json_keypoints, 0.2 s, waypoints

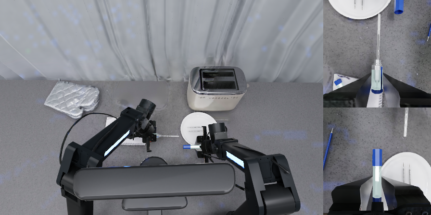R 316 -178 57, 29 32 -90, 96 -4 29, 17. L 366 8 105, 5 -27 -96, -100 1 -6, 18. Camera 70 -19 929, 47 -1 -89, -6 -100 -2
{"right": {"points": [281.9, -216.6, 165.6, 298.6, -177.1, 52.0, 333.7, -178.6, 62.6]}, "left": {"points": [359.3, 40.9, 220.1, 346.7, 8.3, 103.8, 384.6, 8.0, 106.0]}}

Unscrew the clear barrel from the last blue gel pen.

{"right": {"points": [287.3, -212.0, 158.3, 290.4, -173.6, 44.2, 310.3, -174.1, 46.3]}, "left": {"points": [359.2, 40.7, 220.4, 355.6, 8.0, 104.5, 375.6, 7.8, 105.7]}}
